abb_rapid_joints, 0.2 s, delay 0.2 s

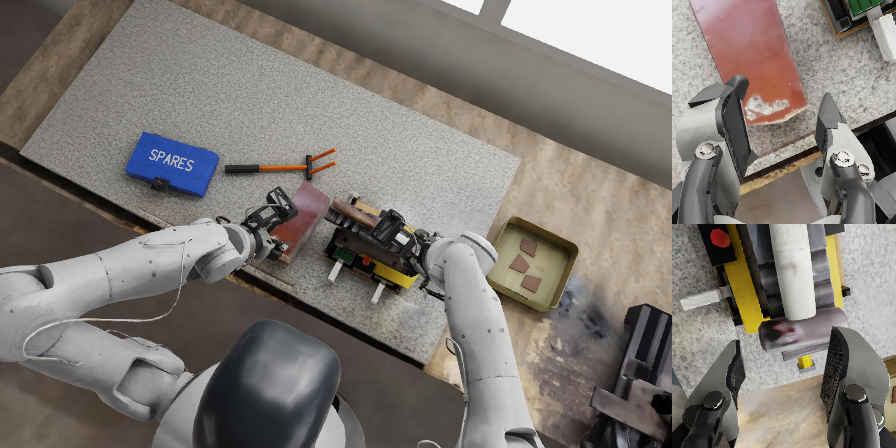R joints -111 71 122 -89 34 -39 43, 468 -99 197, 21 34 -92, 97 -23 13, 51. L joints 84 61 -102 -134 -61 7 -20, 375 175 153, 50 -22 -84, -41 -91 0, 39. Camera 156 -79 1262, 26 14 -96, 46 -89 0
T_ROB_R: MoveAbsJ [-110.8,70.8,122.3,-89.4,34.2,-39.4,42.5], vmax, fine, tool0;
T_ROB_R: g_MoveTo 51.1;
T_ROB_L: MoveAbsJ [83.6,61.4,-101.8,-134.3,-60.8,6.9,-20.3], vmax, fine, tool0;
T_ROB_L: g_MoveTo 39.1;

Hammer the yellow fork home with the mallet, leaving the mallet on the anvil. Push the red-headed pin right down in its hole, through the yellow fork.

T_ROB_R: MoveAbsJ [-94.7,50.1,111.1,-107.5,30.8,-29.2,41.8], vmax, fine, tool0;
T_ROB_R: g_MoveTo 51.4;
T_ROB_L: g_MoveTo 39.7;
